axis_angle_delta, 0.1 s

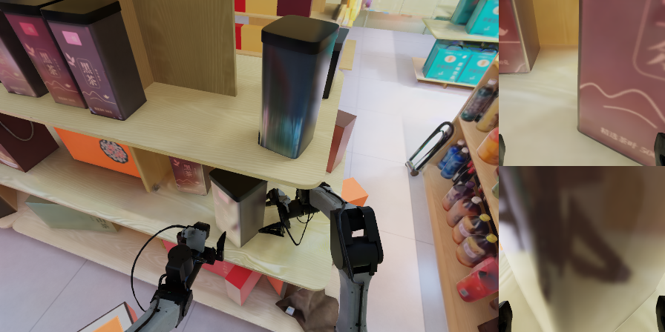R 379 -18 50, -10 96 -25, 99 11 3, 98. L 321 148 56, 94 -28 -21, -28 -96 3, 97. Camera -121 29 794, 70 -1 -71, -1 -100 0

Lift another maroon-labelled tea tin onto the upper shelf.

right position: -1.5 -0.6 1.3; rotation: -0.14 0.59 -0.79 12.0
left position: -0.2 -1.0 0.2; rotation: -0.17 -0.11 -0.98 12.8; gripper: 9.8
